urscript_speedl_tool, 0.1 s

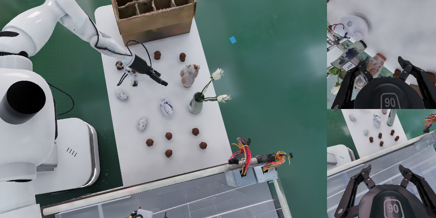R -40 995 -146, 20 85 48, 98 -13 -17, 95. L 1 1277 484, 69 70 -19, -37 57 73, 97. Camera 1333, 0 97 24, 100 0 0

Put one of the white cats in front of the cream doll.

speedl(in_tool([0.000, 0.000, 0.000, 0.00, 0.00, 0.00]), a=5) # right
rq_move(10) # right
speedl(in_tool([0.088, 0.038, -0.060, -0.21, 0.49, -0.42]), a=5) # left
rq_move(0) # left
